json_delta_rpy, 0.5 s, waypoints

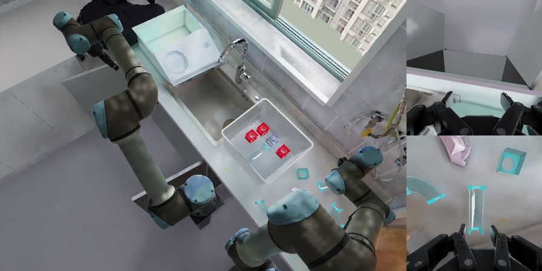R 555 -113 806, 19 -8 -98, 40 92 0, 50. L 36 976 898, 33 -18 -93, -5 98 -20, 88. Camera -132 8 1928, 26 34 -91, 80 -60 0

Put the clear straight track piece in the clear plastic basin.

{"right": {"position": {"x": 13.1, "y": -5.6, "z": -71.1}, "rotation": {"roll": 0.0, "pitch": -0.1, "yaw": 0.0}, "grip": 0.72}, "left": {"position": {"x": 0.0, "y": -0.1, "z": 0.2}, "rotation": {"roll": 0.0, "pitch": 0.0, "yaw": 0.1}}}
